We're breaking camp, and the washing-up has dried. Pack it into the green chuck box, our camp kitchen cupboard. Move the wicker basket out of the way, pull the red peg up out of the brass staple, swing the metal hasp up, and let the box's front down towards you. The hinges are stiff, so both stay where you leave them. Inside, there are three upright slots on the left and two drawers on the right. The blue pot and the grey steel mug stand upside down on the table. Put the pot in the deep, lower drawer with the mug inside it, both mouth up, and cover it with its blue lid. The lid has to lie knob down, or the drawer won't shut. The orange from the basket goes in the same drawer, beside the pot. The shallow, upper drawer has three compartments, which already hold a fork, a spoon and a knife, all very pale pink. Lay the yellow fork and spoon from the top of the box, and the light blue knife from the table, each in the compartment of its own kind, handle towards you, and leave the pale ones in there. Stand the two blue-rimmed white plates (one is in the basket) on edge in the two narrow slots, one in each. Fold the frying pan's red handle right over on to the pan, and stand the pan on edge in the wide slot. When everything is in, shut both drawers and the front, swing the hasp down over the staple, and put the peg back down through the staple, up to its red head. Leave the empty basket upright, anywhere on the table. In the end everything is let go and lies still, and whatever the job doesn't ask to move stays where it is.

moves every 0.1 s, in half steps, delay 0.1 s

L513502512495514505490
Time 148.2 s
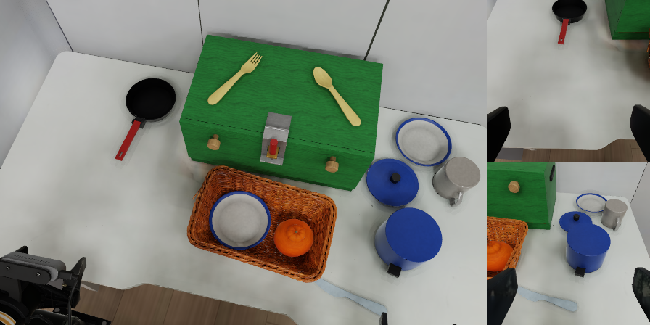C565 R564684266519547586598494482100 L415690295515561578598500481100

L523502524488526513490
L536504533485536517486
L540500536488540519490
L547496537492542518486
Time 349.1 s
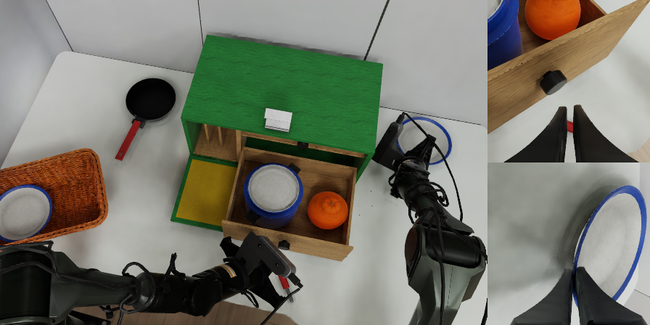C565 R603746365539573557540431561003 L514718300565566538564481425005

L480516510513484512500
L484514510510488510500
L490510510510490510500
L492508512510490510500
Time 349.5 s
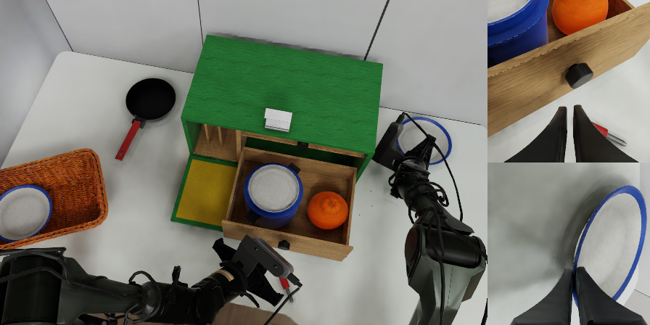C565 R603746365539573557540431561003 L510721303557566549572490431005

L496504511510488510500
L500500510510488508500
L502498508507490505500
L505496503505496503500
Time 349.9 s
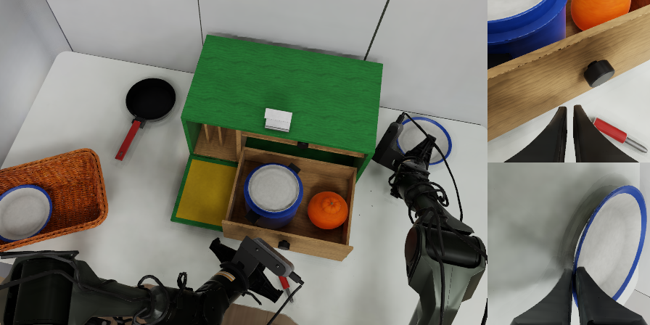C565 R603746365539573557540431561003 L508723305549567556577498436005

L506496499
L509494494
L509494494
L509494494
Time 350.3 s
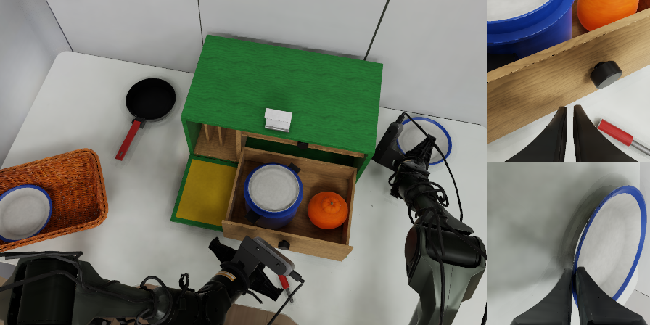C565 R603746365539573557540431561003 L508723306547567558578499437005

L509494494
L507494496
L504496497
hold
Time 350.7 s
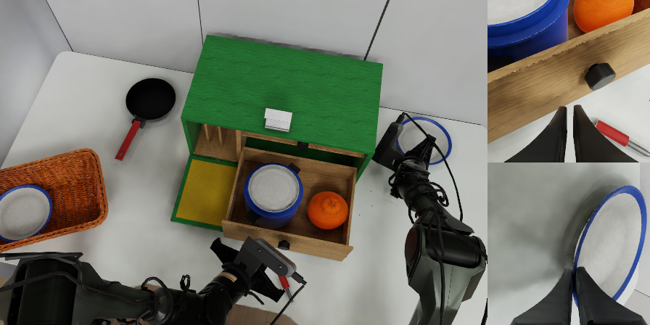C565 R603746365539573557540431561003 L509722305548566558577499437005

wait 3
L505502513
L507506525
L510502539504500497500
L509498545503500495500
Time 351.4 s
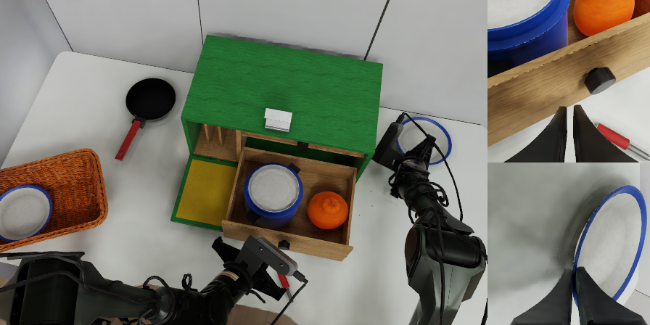C565 R603746365539573557540431561003 L509723307547566558578500437005

L513496550507500492500
L514498558508500490500
L516496576512500489500
L518494586514498487500
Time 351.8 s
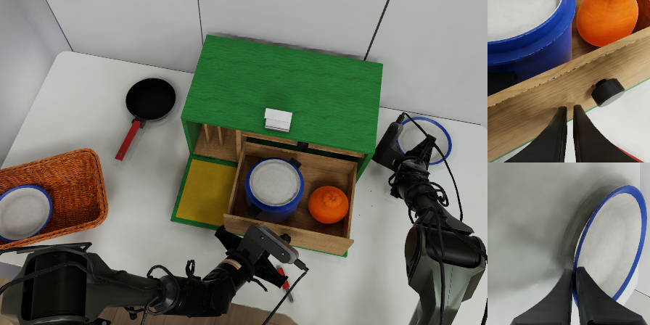C565 R603746365539573557540431561003 L511723314550563560577500436005

L517494590516498487500
L517494590517498484500
L517492590517498484500
L515490593519496484500
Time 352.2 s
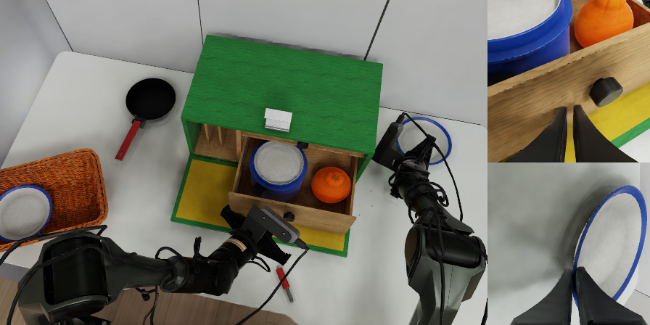C565 R603746365539573557540431561003 L514724326554555564576500436005

L514488595519496484500
L514486595519496482500
L513486593519498482500
L511486594519498482500
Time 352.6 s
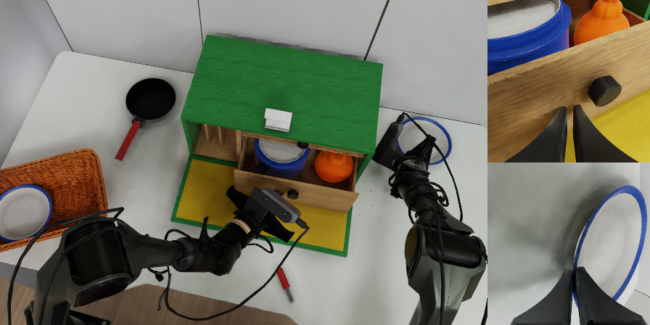C565 R603746365539573557540431561003 L517724339557545568577500436005

L506486568514498487500
L505486562512496487500
L504486558510496490500
L504484556510496490500
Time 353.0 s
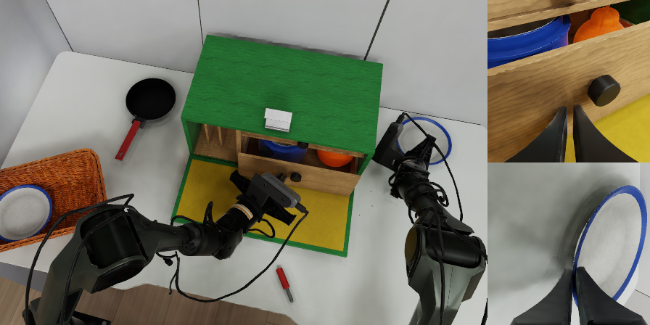C565 R603746365539573557540431561003 L520724348560538571576500435005

L501488553510496490500
L500490547508496490500
L499490543508496490500
L498492537507498492500
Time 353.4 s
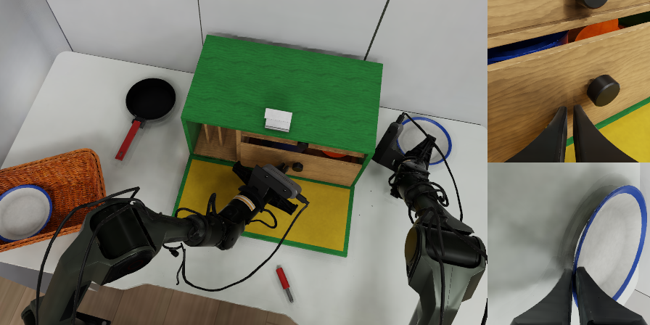C565 R603746365539573557540431561003 L521724354560533572577501436005

L497490533505498493500
L497486533505498493500
L497486533505496493500
L496484531505496493500
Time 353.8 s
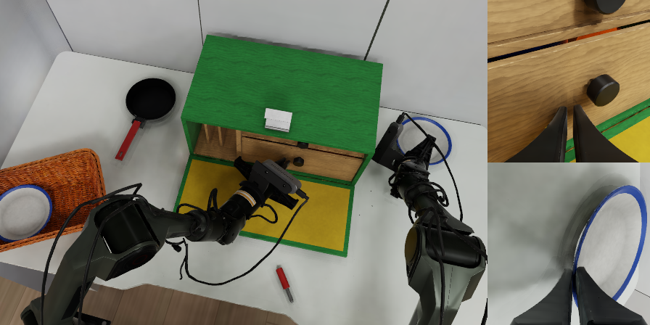C565 R603746365539573557540431561003 L522724357561530573576501436005

L495484526505498493500
L494484522505498495500
L494484518503498495500
L494486518503496495500
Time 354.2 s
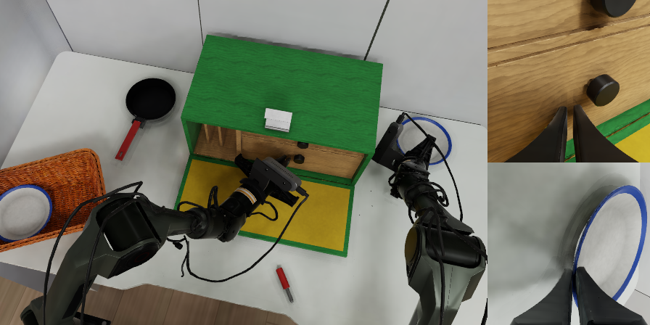C565 R603746365539573557540431561003 L522724358562530573576501435005

L494486518503496495500
L494486518503496495500
L493486516503496495500
L493486514503498495500
L494488511
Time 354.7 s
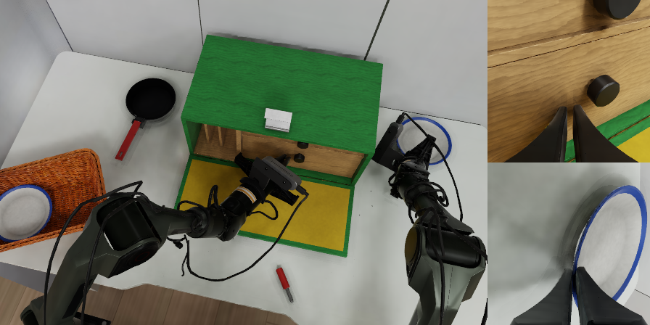C565 R603746365539573557540431561003 L522724359562529573576500436004

L496490509
L495492507
L495492507
R500476500 L498472482499500496500
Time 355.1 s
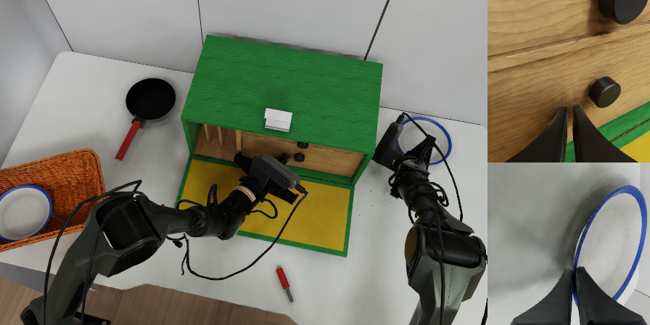C565 R603746365539573557540431561003 L522724360562528573576500436004

R500452500 L504452458497504495500
R500426502504500501498 L531428442494510493500
R501402506511502502498 L559424430490518492500
R506368517523506503498 L580428416487526495500
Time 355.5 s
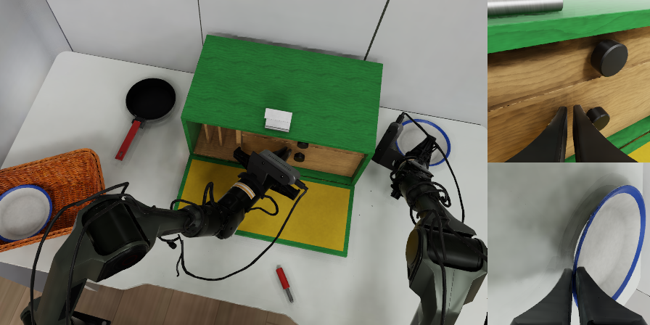C565 R601744363537575554540434564003 L523713358564523574576496435004

R508332529536508505498 L588426412485528497500
R514344536535506503498 L563454432488522501500
R510328537542506504498 L557436431491522498500
R509362531533504501498 L536472446492516502500
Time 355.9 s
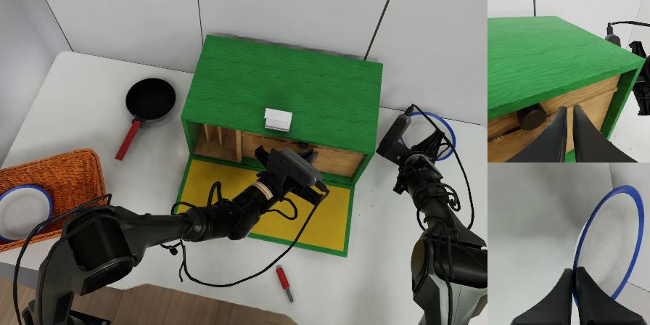C565 R600733363535573558545432558003 L534699350572522566569489428004

R504336530542506504498 L543458434490520502500
R506360527535504503498 L533474444493516504500
R493336524542504507498 L531448434492520502500
R478316523547502511498 L528424429494524499500
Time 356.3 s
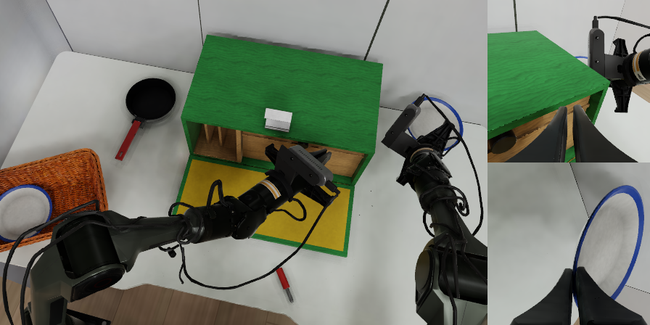C565 R600722365534568565548428550003 L539690345577521561564485425004

R482338520542502507498 L524444438494520501509
R463332518543498509498 L505434448498518498509
R444328514546496513498 L487430456500516500505
R450352513539496510498 L488454462498514502500
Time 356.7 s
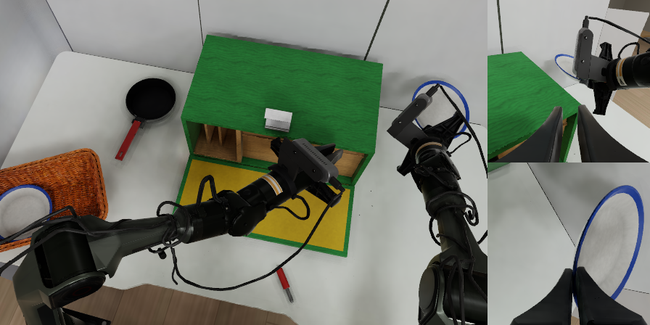C565 R595707365530560574555426538003 L539674340582516555558482420012

R431348512540492514498 L462460485501506504500
R414350508541490518498 L438468505503500505500
R430368507536492515498 L449488502502500508500
R430374509533492513498 L450502506500500508500
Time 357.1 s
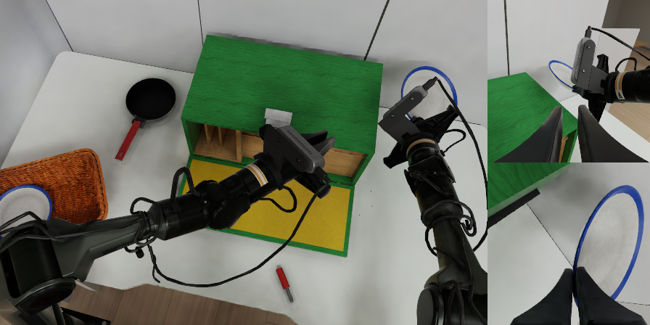C565 R584698366522555581560427533003 L532664342582512556558482420012

R430380507532492516498 L449516509500498510500
R421380504532490518498 L440522515501496512500
R430384507532490516498 L457522509498498511500
R430384507530490516498 L455524509498496511500
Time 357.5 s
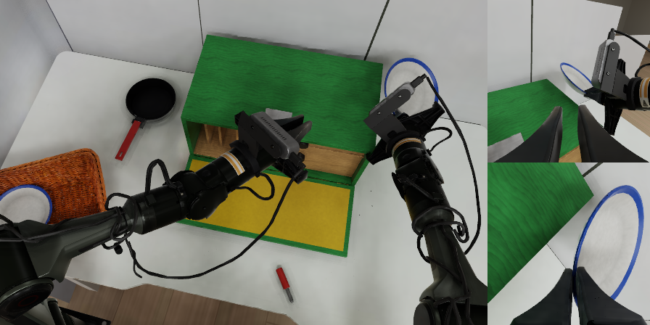C565 R573692366515551585564430531003 L522661347579511561562485423012

R427386505530490518498 L448530513499496513500
R419384503531490520498 L437534519499494515500
R435390503528490517498 L453530512499496513500
R435388503530490518498 L453534510497494513508
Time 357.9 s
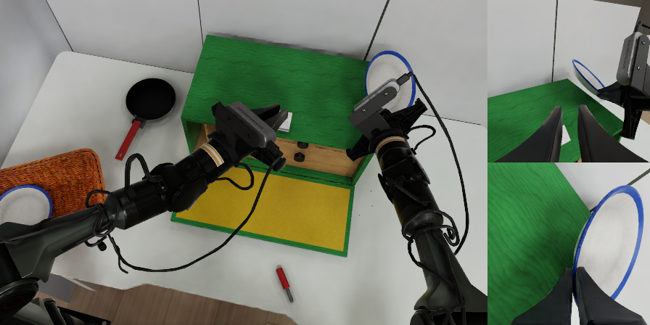C565 R562688366506547588569435531003 L512661352575511565566488426012

R429386505530488518498 L450538513497494513508
R417380503532488524498 L439544519495492515500
R433386504529490521498 L453538512495494513500
R435380503531490522498 L453542510493494514500
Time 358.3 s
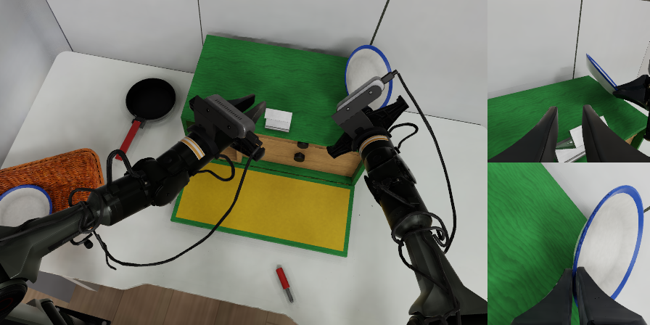C565 R551685367496544590573439532003 L502662358570513571572490431020

R431372502532490524498 L449548511492494518500
R419364503534488528498 L440556515490492520500
R439370503533490522498 L458550507489496517500
R464380502530494516498 L479542496490500512500
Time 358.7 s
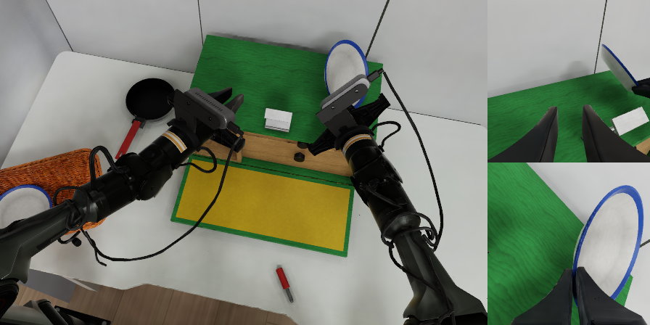C565 R538680367486538591577447534003 L491665364563517576577494437020

R456380497530492516498 L473546498487498515500
R438372495533490522498 L454556506484494520500
R416364491536484527498 L437566513481490525500
R435370493533488522498 L454558506484494522500
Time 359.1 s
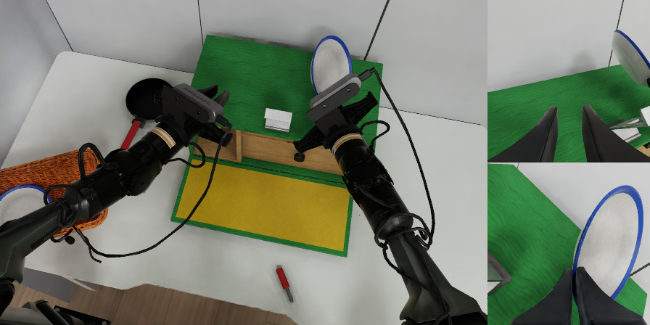C565 R532678367480535592580452536003 L485667366560521577580495440020

R437376485531488522498 L456560503480496523500
R432380478529486522498 L449562502478494523500
R420380470530484526498 L440568505475492526500
R439388474527488523498 L457556501479494519500
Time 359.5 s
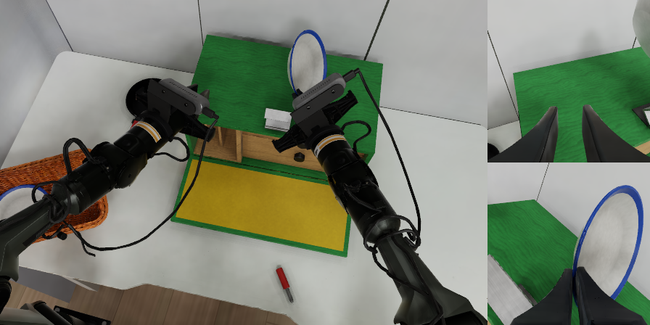C565 R520674365470527592582458539003 L476673370552531579584498445020

R444398465525488523498 L458554496477494519500
R421398453526482525498 L454554493475494519500
R396398442527476529498 L445558493470494523500
R401394449528478525498 L463544491477496517500
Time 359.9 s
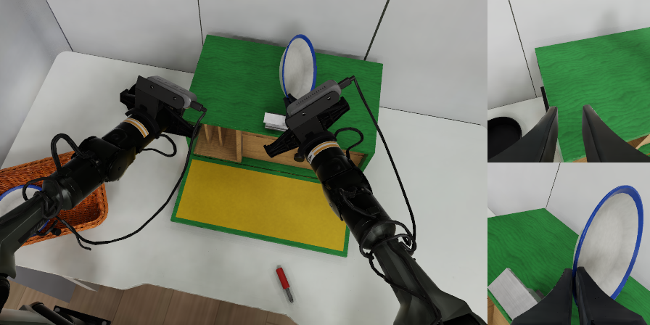C565 R517674363468526591584463540003 L467679372544543579587500451020

R405386459529478522498 L487530486484502512500
R409382464529478521498 L503522483491504506500
R409380464528478519498 L509518484493504506500
R407380464530478518498 L508518482493504504500
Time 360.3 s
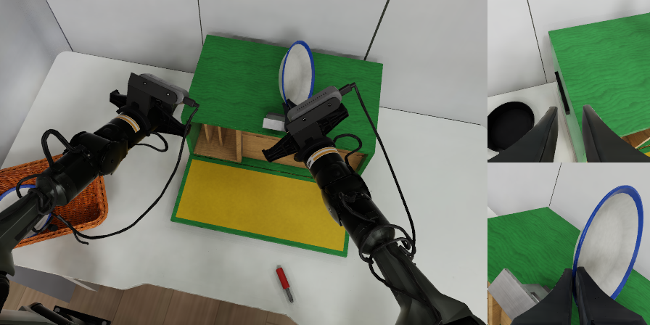C565 R517676361468526591585466540003 L462682373540549577588501453020

R409380466530478518498 L509518484493504504500
R409380466530478518498 L509516484493504504500
R409380466530478518498 L507514486495504503500
R409380466530478518498 L506510491
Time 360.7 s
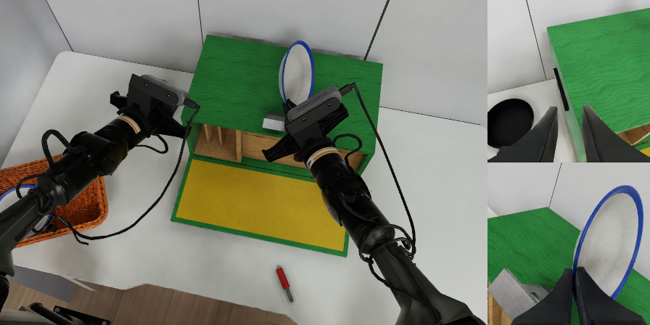C565 R517676361468526591585466540003 L462683372540551576588502453020

R407380464530478518498 L503508495
R407380464530478518498 L502506498
R409380466530478518498 L500504498
R409380466530478518498
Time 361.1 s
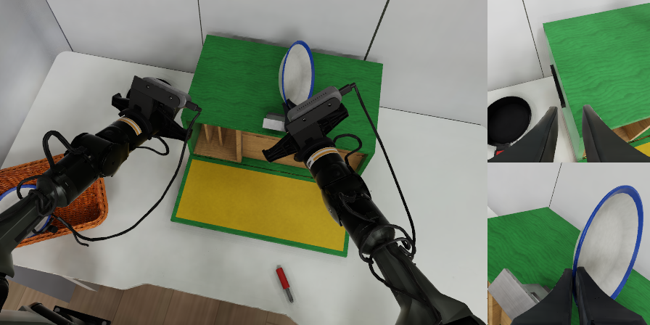C565 R517676361468525591585466540003 L463683371541552575588502452020

R500500500500500500498
hold
R495484497
R491476498
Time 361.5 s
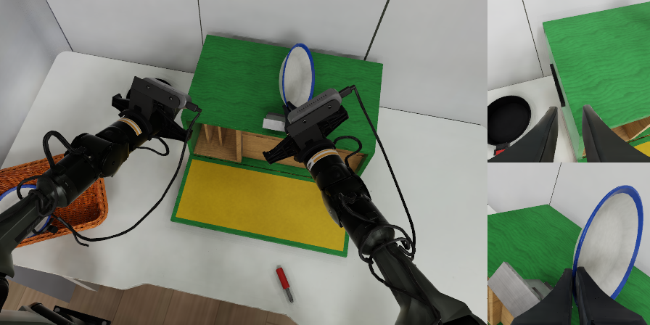C565 R517678361468526591585466540003 L463684371541552575588501452020

R491470496
R491466496506498501498
R491468496506498501498
R497464495506496501498
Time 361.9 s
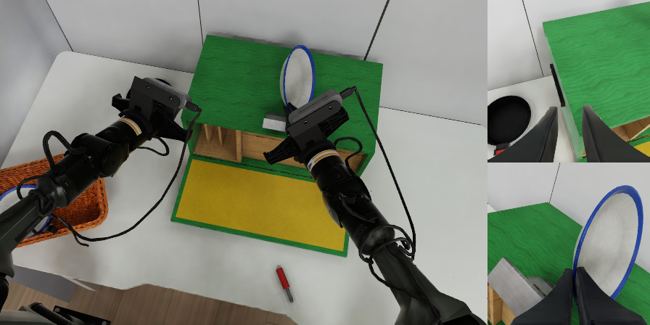C565 R518678361468527591586467540003 L463684371541552575588501452020

R501462494506496501498
R503462493506498501498
R509458494506498499498
R513454493508500498498
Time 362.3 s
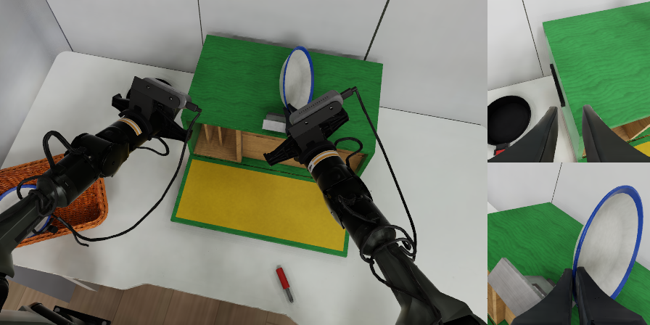C565 R517678360467527590585468541003 L463684371541552575588501452020

R513452495508500498498
R515448495508500498498
R522442495508500498498
R520438496510502500498
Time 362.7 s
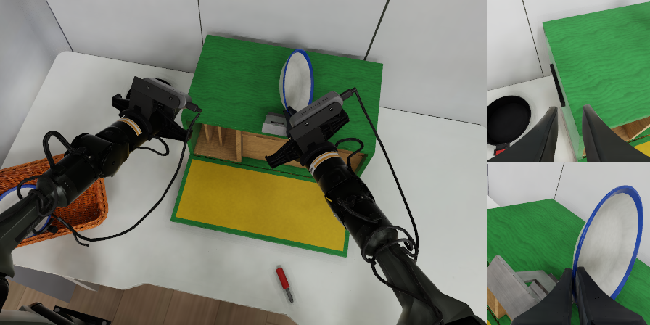C565 R518680360466529589584468543003 L463684371541552575588501452020

R522432495513502501498
R522424495515502501498
R518418496517502503498
R514416497517502503498
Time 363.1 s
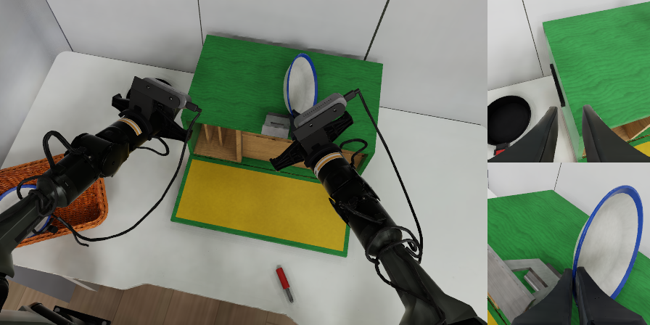C565 R520682359466532588584468544003 L463684371541552575588501452020

R510418498517502503498
R510418500517502503498
R508416500519502504498
R508416500519502504498
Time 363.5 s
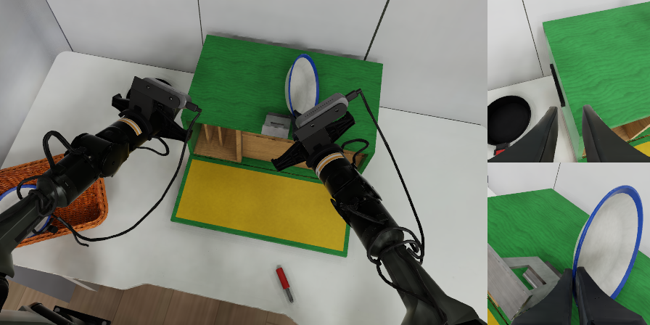C565 R521681359467532589584468544003 L463684371541552575588501452020

R506428501517500503498
R505448503511500504498
R500472502506500501498
R498492500
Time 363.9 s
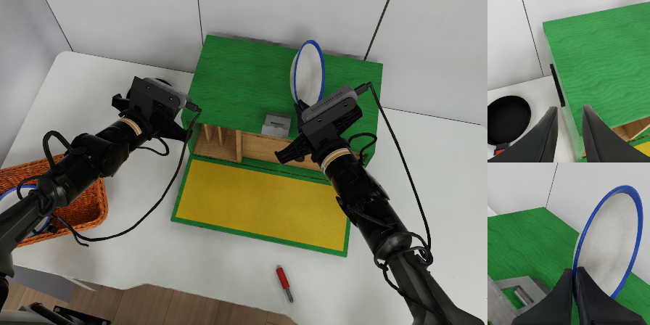C565 R522672359467526591585466541003 L463684371541552575588501452020

hold
hold
hold
R487480499505496505498 L484510499495496505500
